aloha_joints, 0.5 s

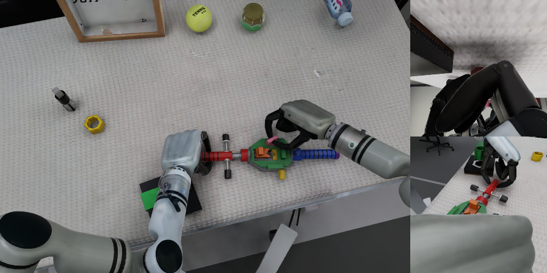R joints 29 -84 12 -87 -83 40 11, 354 -138 41, -26 81 -52, 95 31 1, 7, tips -14 100 102, -31 110 130, -29 87 77, -41 86 60, -60 81 54. L joints -61 -111 -7 -91 24 71 32, 354 2 11, -13 -73 -67, 99 -17 -1, 20, tips 16 96 108, 41 113 137, 36 84 80, 49 85 63, 64 81 53. Camera 154 62 770, 31 -8 -95, -22 -98 0
[-1.066, -1.941, -0.127, -1.584, 0.414, 1.242, 0.565, 0.20, 0.016, 0.096, 0.108, 0.041, 0.113, 0.137, 0.036, 0.084, 0.080, 0.049, 0.085, 0.063, 0.064, 0.081, 0.053, 0.514, -1.467, 0.201, -1.512, -1.453, 0.705, 0.193, 0.06, -0.014, 0.100, 0.102, -0.031, 0.110, 0.130, -0.029, 0.087, 0.077, -0.041, 0.086, 0.060, -0.060, 0.081, 0.054]

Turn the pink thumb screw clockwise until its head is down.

[-1.067, -1.938, -0.127, -1.588, 0.413, 1.241, 0.566, 0.00, 0.016, 0.095, 0.109, 0.041, 0.113, 0.136, 0.036, 0.084, 0.080, 0.049, 0.085, 0.063, 0.064, 0.081, 0.053, 0.360, -1.645, 0.274, -1.766, -0.933, 1.000, -0.409, 0.00, -0.014, 0.100, 0.102, -0.031, 0.111, 0.130, -0.029, 0.087, 0.077, -0.041, 0.086, 0.060, -0.060, 0.081, 0.054]
